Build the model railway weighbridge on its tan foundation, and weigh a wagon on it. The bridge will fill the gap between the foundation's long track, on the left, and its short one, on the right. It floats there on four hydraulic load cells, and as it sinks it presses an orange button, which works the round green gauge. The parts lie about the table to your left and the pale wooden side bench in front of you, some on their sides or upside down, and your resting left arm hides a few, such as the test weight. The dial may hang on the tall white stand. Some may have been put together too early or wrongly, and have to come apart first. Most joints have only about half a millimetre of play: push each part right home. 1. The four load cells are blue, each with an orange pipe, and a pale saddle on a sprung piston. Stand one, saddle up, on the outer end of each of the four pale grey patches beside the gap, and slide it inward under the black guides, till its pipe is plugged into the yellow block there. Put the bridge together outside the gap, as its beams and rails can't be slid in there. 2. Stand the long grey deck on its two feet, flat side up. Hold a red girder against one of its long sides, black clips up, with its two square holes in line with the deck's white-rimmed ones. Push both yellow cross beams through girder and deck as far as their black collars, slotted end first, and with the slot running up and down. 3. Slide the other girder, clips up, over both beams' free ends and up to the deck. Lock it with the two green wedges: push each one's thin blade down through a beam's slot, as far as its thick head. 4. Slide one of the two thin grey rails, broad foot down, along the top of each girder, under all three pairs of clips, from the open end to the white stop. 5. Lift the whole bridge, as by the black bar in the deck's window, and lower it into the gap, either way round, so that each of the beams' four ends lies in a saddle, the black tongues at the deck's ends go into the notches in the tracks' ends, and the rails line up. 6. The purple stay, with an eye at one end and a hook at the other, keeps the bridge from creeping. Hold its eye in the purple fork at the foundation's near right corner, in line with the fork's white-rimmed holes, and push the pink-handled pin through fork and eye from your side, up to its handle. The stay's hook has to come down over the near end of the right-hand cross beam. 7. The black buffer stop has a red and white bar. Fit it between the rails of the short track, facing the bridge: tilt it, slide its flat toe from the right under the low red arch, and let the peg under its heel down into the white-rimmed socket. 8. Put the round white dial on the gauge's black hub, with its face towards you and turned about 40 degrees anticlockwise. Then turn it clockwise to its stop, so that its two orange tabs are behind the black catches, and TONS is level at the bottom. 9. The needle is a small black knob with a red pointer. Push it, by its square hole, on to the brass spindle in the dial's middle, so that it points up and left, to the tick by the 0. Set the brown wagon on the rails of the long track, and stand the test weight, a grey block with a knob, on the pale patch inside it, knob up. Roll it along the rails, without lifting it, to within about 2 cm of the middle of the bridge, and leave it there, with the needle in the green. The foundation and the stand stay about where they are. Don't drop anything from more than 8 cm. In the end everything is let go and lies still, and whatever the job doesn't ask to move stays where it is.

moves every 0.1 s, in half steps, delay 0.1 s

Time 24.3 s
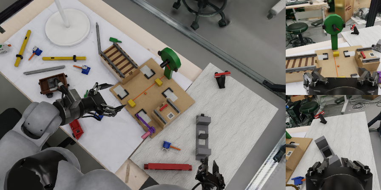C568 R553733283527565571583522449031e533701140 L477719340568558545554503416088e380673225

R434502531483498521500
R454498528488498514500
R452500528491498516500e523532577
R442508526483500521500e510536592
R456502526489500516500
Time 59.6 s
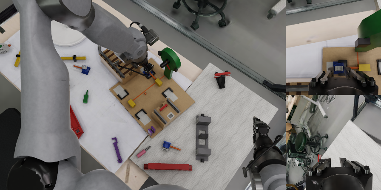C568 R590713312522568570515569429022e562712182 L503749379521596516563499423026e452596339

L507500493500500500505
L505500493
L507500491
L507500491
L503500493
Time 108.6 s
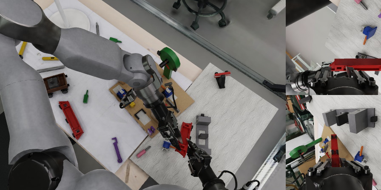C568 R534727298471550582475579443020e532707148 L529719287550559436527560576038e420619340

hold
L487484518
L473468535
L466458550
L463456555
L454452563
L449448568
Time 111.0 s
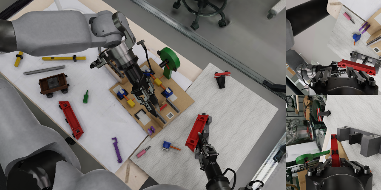C568 R546727304489544589498589455020e534707148 L509699310550559436526559576038e398617328

R522488521518492460490e514498500
R507488519518488460490e512498500
R494490515517484459490e512498500
R482492513515480459490e514498500
R471498509514476461490e514498502
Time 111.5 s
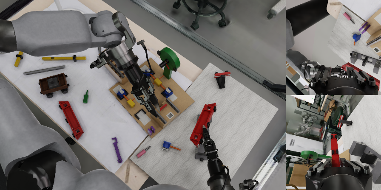C568 R549723309494532595537589473020e537706148 L509699310550559436526559576038e398617328

R462502504512474461490e514498502
R455514498508472464490e514498500
R448520493506470466490e512498500
R449528486505470469490e512498500
R448532482502472473490e512498500
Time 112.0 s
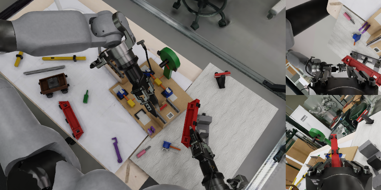C568 R537726308479527594570572495020e540706148 L509699310550559436526559576038e398617328

R454536479500474476490e510498500
R456534479499474480490e508498501
R464534480497478484490e508498501
R473528482498484486490e506498499
R481524485496488490490e504498499
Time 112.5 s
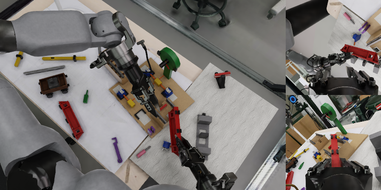C568 R526735303464533587582556513020e543706148 L509699310550559436526559576038e398617328

R488512490499492496490e502498500
R491506493e502498498
R491504495
R491504495
R491504495
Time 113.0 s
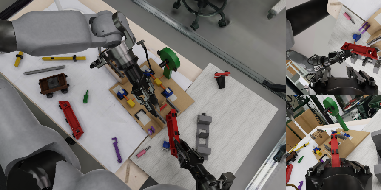C568 R525737301462534586583553516020e543705148 L509699310550559436526559576038e398617328

R491504495
R491504497
R493502497
R493500497
R494500499
R496500499
hold
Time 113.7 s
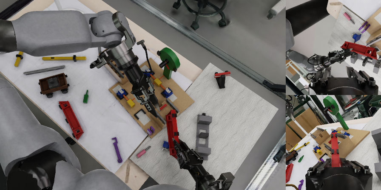C568 R524737301461534586583554516020e543705148 L509699310550559436526559576038e398617328

hold
R500496500502500498490e496500499
R499488494507496491490e493498493
R500476486513490484490e488494488
R498470476518486477490e483492483
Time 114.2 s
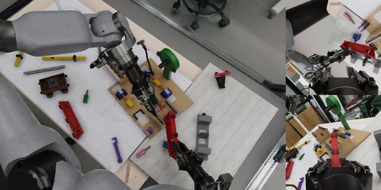C568 R523736299460534585584550520020e542705147 L509699310550559436526559576038e398617328

R496472466519482468490e478490479
R499486456518476462490e478488477
R497498444515472459490e478488477
R499516433509470458490e476486476
R499528425503470459490e478486477
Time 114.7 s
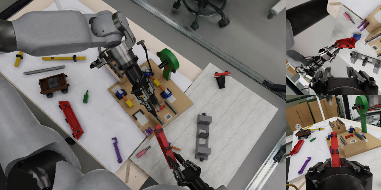C568 R517735285448536578586519548020e537702141 L509699310550559436526559576038e398617328

R505536424498472462490e480486479
R510538429494476466490e483488483
R517532446495482472490e488490488
R517518471497490484490e493496493
R515504493501500492490e496500499
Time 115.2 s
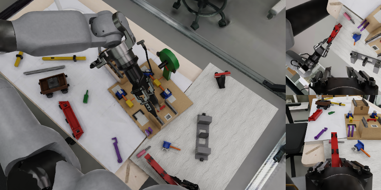C568 R516744266443554562573500568020e533698136 L509699310550559436526559576038e398617328

R515500506501504496490
R514500508
R515500508
R515500508
R515500508
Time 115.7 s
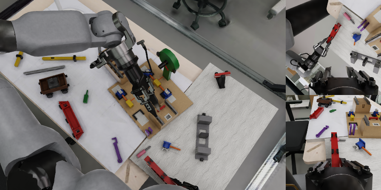C568 R516745265443555561573499568020e532698136 L509699310550559436526559576038e398617328

R511500506
R507500505
R505500503
hold
hold
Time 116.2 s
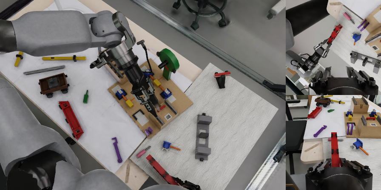C568 R518745266445555562574498567020e532698136 L509699310550559436526559576038e398617328

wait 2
R502508500500498498490
R502516498
R497518496
R497518496498500498490
R497516496e514496498
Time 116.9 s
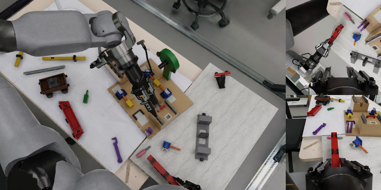C568 R519747266445556562573497568020e533699137 L509699310550559436526559576038e398617328

R495514497e514498498
R497516494
R498510498
R498506498
R498506498
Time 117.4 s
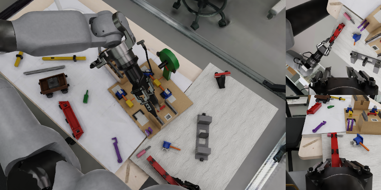C568 R519750266445557562573497568020e534698136 L509699310550559436526559576038e398617328

R500504498
R499504496
R499504496
R500504498
R500504498
R500504498
R500502498
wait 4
R500502498498498500515
R500502498498498500515
R500498500500500500512
R499492504
R499494504
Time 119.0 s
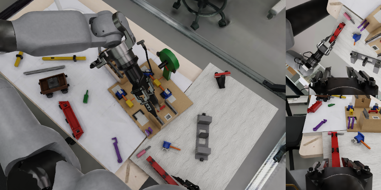C568 R519751265445558561573498568033e535698136 L509699310550559436526559576038e398617328

hold
hold
R504484497
R509472492
R514466487500506498500
R514460485500512498500
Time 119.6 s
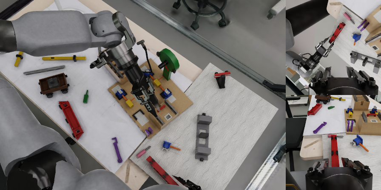C568 R520747265446557562574498567033e534697135 L509699310550559436526559576038e398617328

R508458488500520500500
R509460492500526500500
R503476493502516500500
R499492496
hold
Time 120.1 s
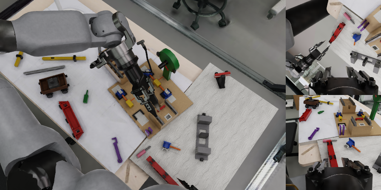C568 R522739263456557569583497556033e526691129 L509699310550559436526559576038e398617328

hold
hold
R500496502500500502500e502502502
R502490510503504506500e500502502
R505480519506510511500e496502503
R507472527509514517500e490502502
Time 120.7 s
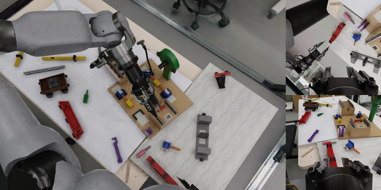C568 R521737264455554571584499554033e525691129 L509699310550559436526559576038e398617328

R512466533510518521500e486502502
R520460535513524526500e484500503
R529454538513528530500e482500501
R539454538514530532500e480500503
R551452536514534536500e478502504
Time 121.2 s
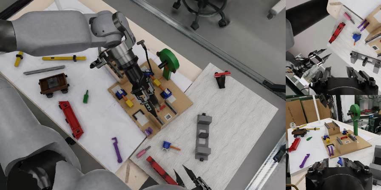C568 R526724275461534586592514536033e522691129 L509699310550559436526559576038e398617328

R564456532513536538500e476500504
R575462526511538541500e476500504
R584470518509540541500e476500504
R589480509507540543500e474498502
R591490501507538543500e476500504
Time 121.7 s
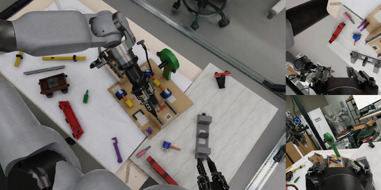C568 R545711283486512598588547507033e516692130 L509699310550559436526559576038e398617328

R592502492505538544500e476498504
R591512487503538544500e476498504
R584520480503534542500e478498504
R575526477502530538500e481498505
R567532474500528536500e481498505
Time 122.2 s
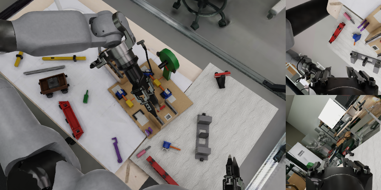C568 R568711281516508598560578484033e510691131 L509699310550559436526559576038e398617328

R556532474502524534500e482498503
R545530476501520528500e486498502
R535528480500516522500e488498502
R522520484501510516500e490498502
R512514490500506510500e494500501
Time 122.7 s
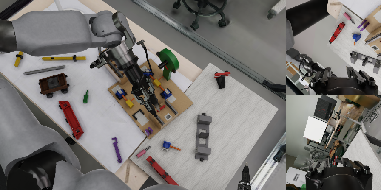C568 R581718276531512594534591477033e506691132 L509699310550559436526559576038e398617328

R505508495e498500500
R502504498
hold
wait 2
L531510501509490492500
L559520500517482483500
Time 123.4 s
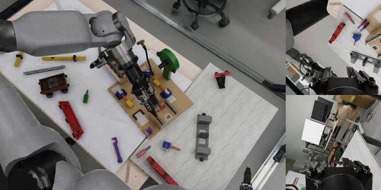C568 R582719275533514594531592476033e506691132 L510699311551560438526558577038e398617328

L539512491510488486500
L541510491508486488500
L561516500513476484500
L537510490506486489500
L535510490503482491500
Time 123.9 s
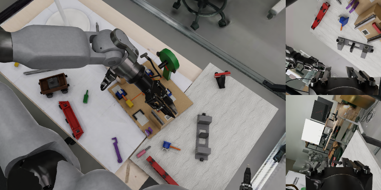C568 R582719275533514594531592476033e506691132 L524704311568558455519545587038e395621327

L555514503506470489500
L551520489503466491500
L545522488501466496500
L536524488498466500500
L531528489496466503500
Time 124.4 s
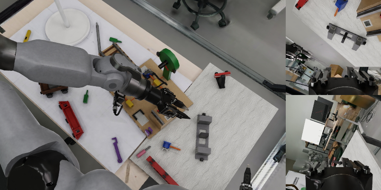C568 R582719275533514594531592476033e506691132 L537708313581555481494541591038e397622328

L522532486495466505500
L515534483493468509500
L509534482492470514500
L505534483490470514500
L499536480491470516500
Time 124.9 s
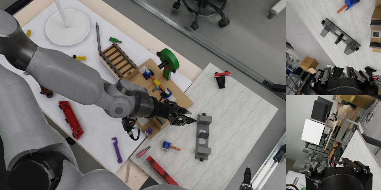C568 R582719275533514594531592476033e506691132 L543717312579561505462543582038e410622336

L494540479491472520500
L489538473492474522500
L486538476490474522500
L483536470490478524500
L479534473492478526500
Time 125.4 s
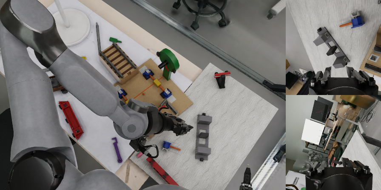C568 R582719275533514594531592476033e506691132 L539728309562576519433538564038e428624343

L477532470490480526500
L474532468490482526500
L473528472491482528500
L471526471491482530500e556532505
L473520474493484528500e547536502
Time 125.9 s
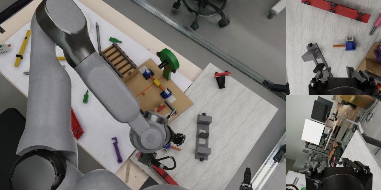C568 R582719275533514594531592476033e506691132 L531737301535591521414522546038e446627346

L477518473492488524500
L483512481495492517500
L492506491497494509500
L490506491497496509500
L488508492498494511500
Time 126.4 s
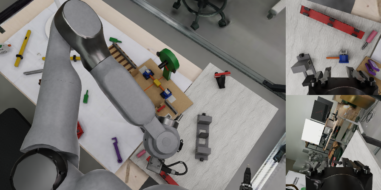C568 R582719275533514594530592476033e506691132 L525741296517597519408509538038e455632346

L490506491498496511500
L493504493499496508500
L493504495499496506500
L493506493497496507500
L493506493497496507500
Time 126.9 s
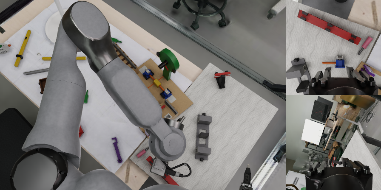C568 R582719275533514594530592476033e506691132 L522742294508598517406502534038e459633346

L493504493499498506500
L495502497
Le510488498
Le506488499
L501500506
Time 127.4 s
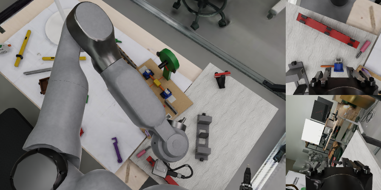C568 R582719275533514594530592476033e506691132 L520743293505599516406499533038e461633346

hold
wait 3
L500518502
L500532502
L496530501
L498524500
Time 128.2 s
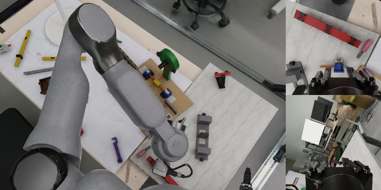C568 R582719275533514594530592476033e506691132 L521747294505598517406499533038e462634346

L500522502
L500520500
L500514500
L500512500
L500512500
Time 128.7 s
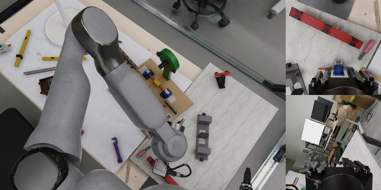C568 R582719275533514594530592476033e506691132 L521751294504598517406499533038e463636346

L500512500
L500512500e510496498
L500514500e510496498
L500508500
hold
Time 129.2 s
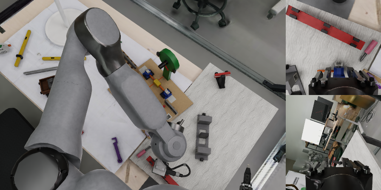C568 R582719275533514594530592476033e506691132 L521754295504598517406499533038e464636345

L500500498498502500463
L500500498498502500463
L500500500500500500475
L500500500500500500476
L500500500500500500476
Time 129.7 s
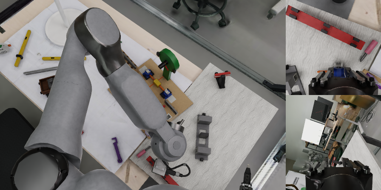C568 R582719275533514594530592476033e506691132 L521754295505599516406499534025e463636345

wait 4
L500472500
L500442500
L500420502493494495490
L494414503486488492490
L487422508482480489490
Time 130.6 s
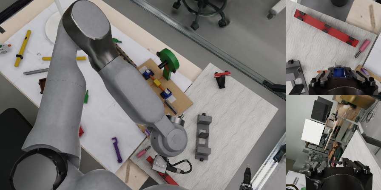C568 R582719275533514594530592476033e506691132 L519743295504599513405500530025e456631346

L485432509480476487490
L481446509478474488490
L484456511478476488490
L482468511478474488490
L482476511478474488490
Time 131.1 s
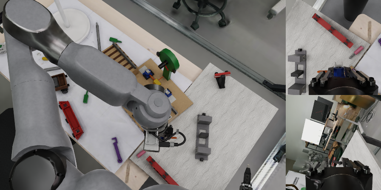C568 R582719275533514594530592476033e506691132 L514729297513599494401513507025e425628343

L477484510476474490490
L478488512476474490490
L480492514478474490490
L480496514478474490490
L478498512476474490490
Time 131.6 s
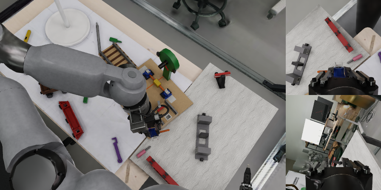C568 R582719275533514594530592476033e506691132 L509725299526594477404521481025e401630331

L476500514476474490490
L474502513476472490490
L474502513476472490490
L474504513476474492490
L474504513476474492490
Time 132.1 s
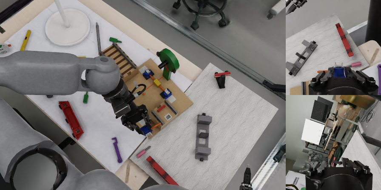C568 R582719275533514594530592476033e506691132 L503724302541584465414523454025e384631317

L474506513476474492490
L474508513476474492490
L474514513476474490490
L474518513476472492490
L472528513476472492490
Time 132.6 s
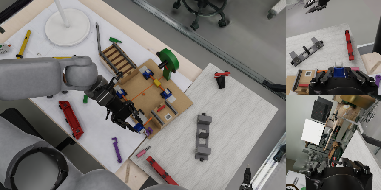C568 R582719275533514594530592476033e506691132 L498725306558571459430518431025e376631307

L473532511476474492490
L469548511477476494490e497508496
L473552511481478493490e503510508
L481540509485484496490
L487534504489490498490
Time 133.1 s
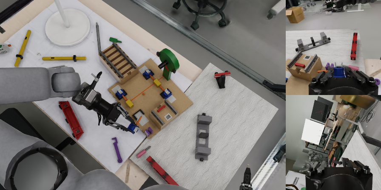C568 R582719275533514594530592476033e506691132 L492734309572558461448508415025e375631305

L490530504491492497490
L488528500492492499490
L490522502494494499490
L492518499494496499490
L494514501496496499490
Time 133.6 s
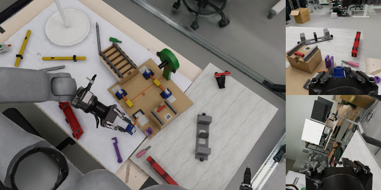C568 R582719275533514594530592476033e506691132 L490740310576553462454503411025e378631310

L496514499496496499490
L496512499496496499490
L496512499496496499490
L496510501
L498508498
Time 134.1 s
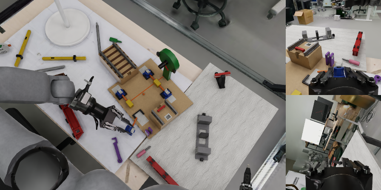C568 R582719275533514594530592476033e506691132 L489743310578551463457500410025e381631313

hold
hold
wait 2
L500514500500500500506
L500526500
L498528498
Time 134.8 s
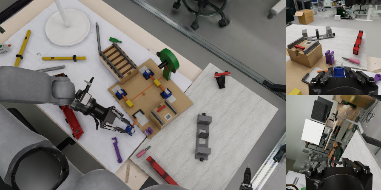C568 R582719275533514594530592476033e506691132 L489745311578550464458501409026e382631315

L496522499
L496516499
L492510501
L488506502
L489504504e507494507
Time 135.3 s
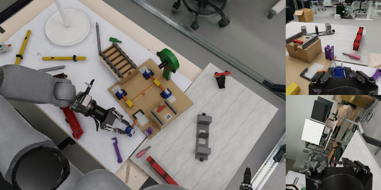C568 R582719275533514594530592476033e506691132 L488749311578550463457500410026e386632319

L489508504e508494509
L489510506
L487510506
L489510506
L490510504
